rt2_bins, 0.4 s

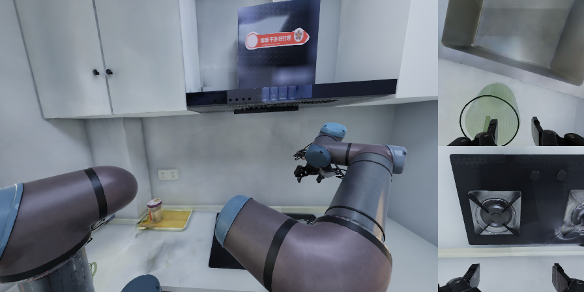R 377 -371 413, 49 1 -87, 2 100 2, 88. L 121 731 123, 19 7 -98, -29 96 1, 45. Camera -336 6 731, 98 9 -17, 9 -100 -5

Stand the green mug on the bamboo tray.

0 128 128 128 128 128 128 0 129 128 128 128 129 128 126
